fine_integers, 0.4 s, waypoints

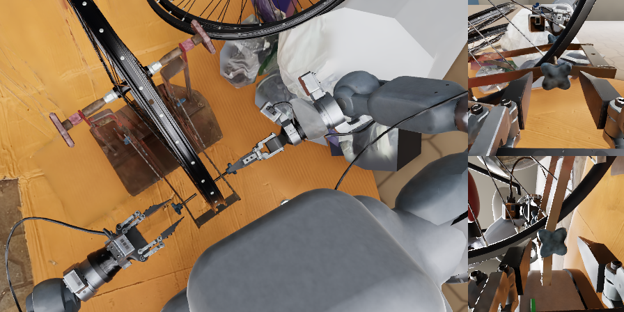R 248 -59 208, -1 99 -14, 15 -13 -98, 45. L 231 95 211, 15 -99 -3, -99 -15 -1, 44. Camera 98 27 1428, 14 -8 -99, -50 -87 0
24808,-5926,20767,-17029,-1369,-1047,4532,23100,9450,21095,13399,-11665,13032,4371

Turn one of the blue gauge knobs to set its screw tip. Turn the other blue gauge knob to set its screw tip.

25166,-9448,21334,-17745,-1039,-1443,5326,23036,9458,21092,15646,-5378,7311,4484
